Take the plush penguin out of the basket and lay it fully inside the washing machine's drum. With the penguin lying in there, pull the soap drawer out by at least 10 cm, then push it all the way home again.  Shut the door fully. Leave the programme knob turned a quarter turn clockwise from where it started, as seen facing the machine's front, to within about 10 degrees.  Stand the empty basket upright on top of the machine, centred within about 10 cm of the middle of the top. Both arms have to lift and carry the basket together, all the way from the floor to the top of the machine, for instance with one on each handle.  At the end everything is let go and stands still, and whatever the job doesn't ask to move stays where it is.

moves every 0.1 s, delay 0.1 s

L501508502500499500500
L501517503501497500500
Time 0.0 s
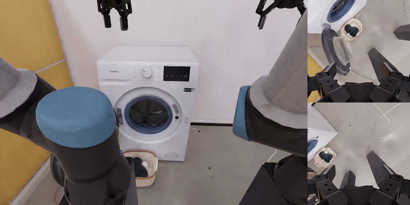C532 R599517383501600502570500429085 L470517387500600503572502431085

L503542508502493500500
L504564512503489501500
L505588516504485501500
L506604519505482501500
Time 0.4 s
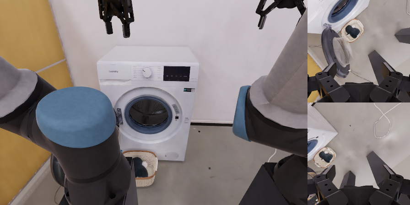C532 R599517383501600502570500429085 L471524390500600505575503434085

L507614520505481501500
L507620521505480501500
L507623520505479501500
L506624520505479501500
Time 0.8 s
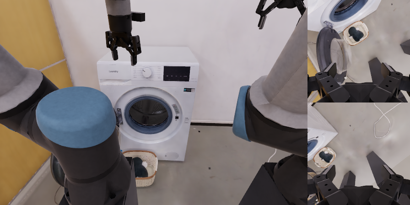C532 R599517383501600502570500429085 L474554396498600510586507449085

L506624519506479501500
L505624519506479501500
L505624518506479501500
L505623518506479501500
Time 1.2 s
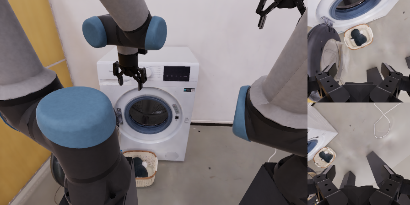C532 R599517383501600502570500429085 L476584403495599514593509465085

L505623518505479501500
L505623518505479501500
L504624517505479501500
L503624517505480501500
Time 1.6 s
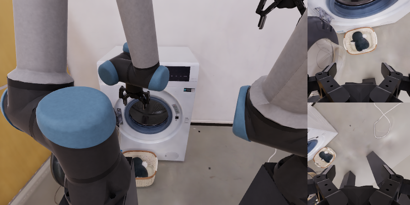C532 R599517383501600502570500429085 L478613408492598518598511483085

L503624517505481501500
L502624517505482501500
L501625517505482501500
L500625517505483501500
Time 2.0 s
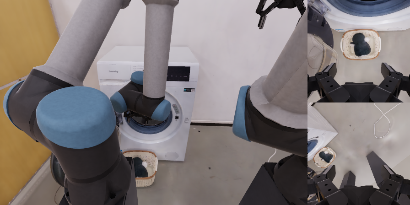C532 R599517383501600502570500429085 L479639413489597520599512497085

L499625516505484501500
L498625515504485501500
L497625514504486501500
L497625514503487501500
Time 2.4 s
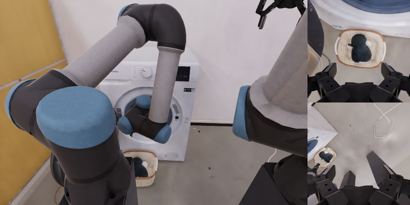C532 R599517383501600502570500429085 L479669418485596523599512511085

L495625513503488501500
L494624513503489501500
L493614511503491501500
L493604509502492501500
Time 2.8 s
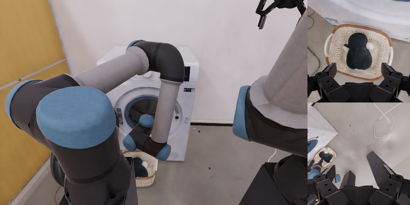C532 R599517383501600502570500429085 L479698422483595524597512522085

L493582506501494501500
L494563503501495500500
L495541501500497500500
L496525499
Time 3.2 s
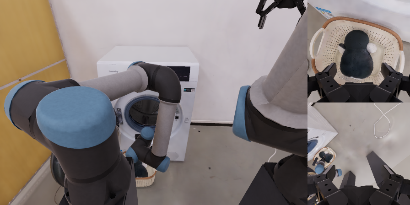C532 R599517383501600502570500429085 L478721424481595525595512528085

L497513498
L497507498
L497504498
L498502498
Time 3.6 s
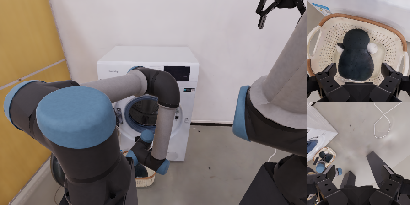C532 R599517383501600502570500429085 L478724425481595525595512528085

L498501498
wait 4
L498506501
L497513503
L491532508
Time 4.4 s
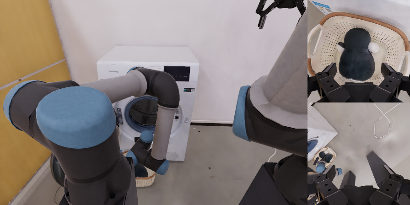C532 R599517383501600502570500429085 L477725424481595524595512528085

L486550512
L482565516
L479576518
L481574518
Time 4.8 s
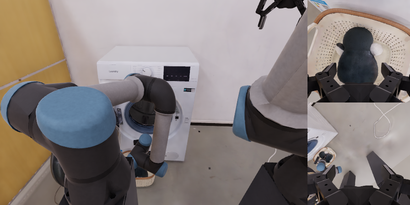C532 R599517383501600502570500429085 L474737427481595524595512528085

L482570517
L485562516
L487556514
L490548513
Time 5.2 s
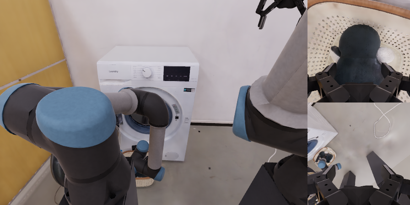C532 R599517383501600502570500429085 L470752431481595524595512528085

L491541511
L494531509
L495524507
L497516504500501500460
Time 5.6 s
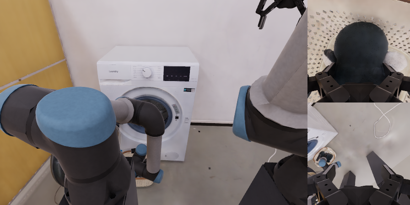C532 R599517383501600502570500429085 L468763434481595524595512528085

L497510502500501500460
L499506501500501500460
L500503501
L501502501500500500460
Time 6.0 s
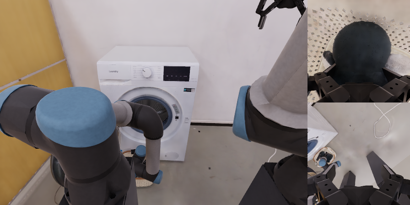C532 R599517383501600502570500429085 L467765434481595524595512528069

L501502500500500500460
L500501500500500500460
L500501501500500500460
L500501501500500500461
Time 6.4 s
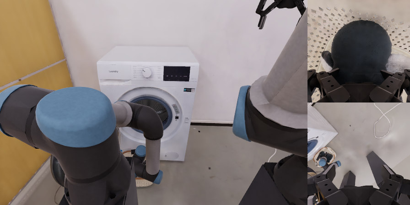C532 R599517383501600502570500429085 L467766434481595524595512528027

L500501501500500500473
L501500501500500500479
L501500501500500500479
L501500501500500500479
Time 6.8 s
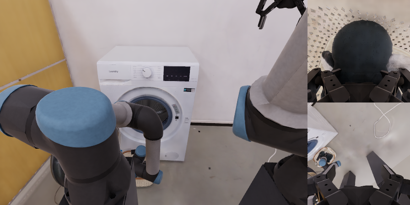C532 R599517383501600502570500429085 L467766434481595524595512528021

hold
L502492500
L503485499
L506464496
L509445494
L512424492
L514409491
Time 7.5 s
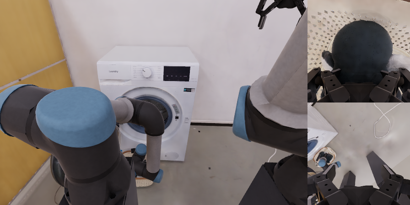C532 R599517383501600502570500429085 L468757432480595524595513528021

L515400490
L516394489
L519392489505501500490
L521392488509502501490
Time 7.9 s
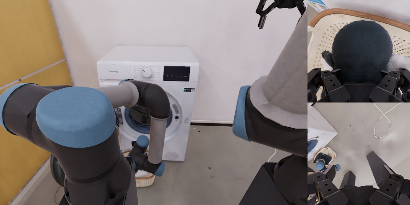C532 R599517383501600502570500429085 L471734429480595524595513528021

L527392489517504501490
L531393489525506502490
L536397491533509502490
L540400492540511503490
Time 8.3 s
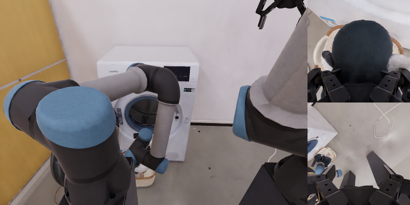C532 R599517383501600502570500429085 L477713427480591535596511526021

L541403497544512503490
L541405502547512503490
L539406508548512502490
L538408512548512502490
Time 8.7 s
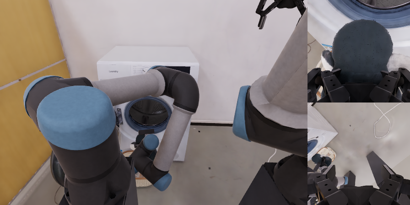C532 R599517383501600502570500429085 L488687426484569570598504518021

L533415515545511502490
L529423516541510502490
L522440514532508502490
L516455511524506501490
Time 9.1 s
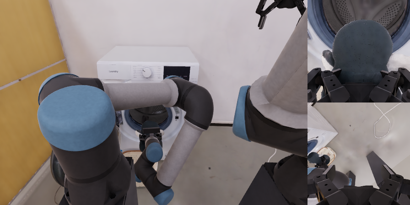C532 R599517383501600502570500429085 L496667430492539592600501509021

L509471507516503501490
L505482504509502500490
L503490502505501500490
L502494501
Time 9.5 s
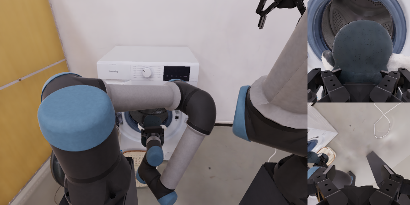C532 R599517383501600502570500429085 L498661432494528596600500506021

L501497501
L501498501
hold
hold
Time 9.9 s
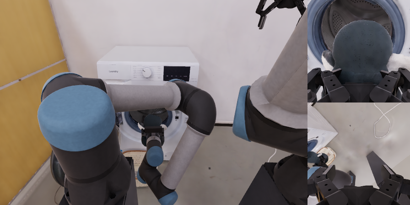C532 R599517383501600502570500429085 L498660432495526596600500506021

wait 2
L498499507500499500490
L497499513501498500490
L492498533502497500490
L488498550503495500490
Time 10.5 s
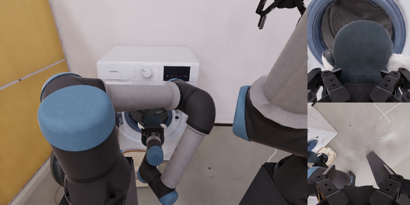C532 R599517383501600502570500429085 L498660434494526596600500506021

L484497569505493501490
L480496582506492501490
L479497590506492501490
L479497594506493501490
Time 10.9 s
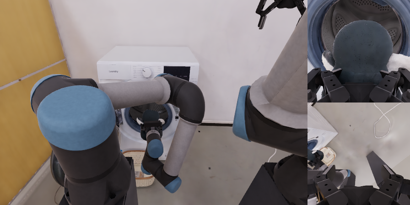C532 R599517383501600502570500429085 L494660450488522597599500512021

L481501593504495501490
L484505590503498500490
L488509587502501500490
L491512584501503500490
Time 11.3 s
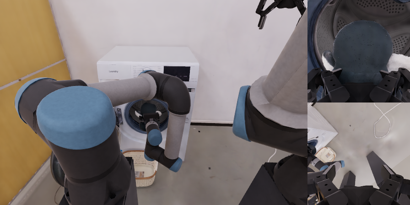C532 R599517383501600502570500429085 L491661473485518597599500516021

L494514581499504500490
L497515580497506500490
L501514579495507500490
L504514579493508500490
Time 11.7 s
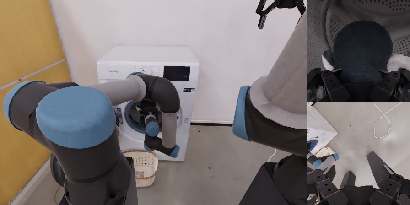C532 R599517383501600502570500429085 L490663490488518598599500513021

L508518575491508500490
L510522571489509500490
L512532559485509500490
L513541548482509500490
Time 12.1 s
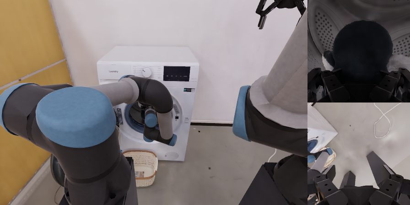C532 R599517383501600502570500429085 L493668510495526596600500505021

L514549532480509500490
L514554520479508500490
L513557510478507500490
L513558504478507500490
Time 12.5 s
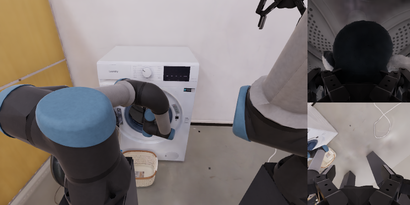C532 R599517383501600502570500429085 L497679518502541591600501497021

L511554501480506500490
L510550499482506500490
L507539499486504500490
L505531498489503500490
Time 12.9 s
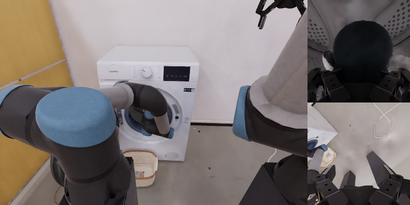C532 R599517383501600502570500429085 L500691519506555583600501492021

L503521498493502500490
L501513498495501500490
L500508499
L499505499
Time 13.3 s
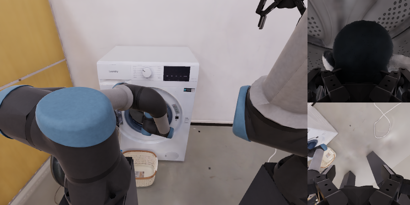C532 R599517383501600502570500429085 L501695519508560580600500490021

L499504499
L499503499
L499502499
L499502499
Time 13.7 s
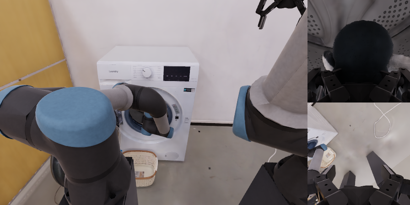C532 R599517383501600502570500429085 L501696518508560579600500490021

hold
L500501499500500500540
L500500499500500500540
L500499499500500500540
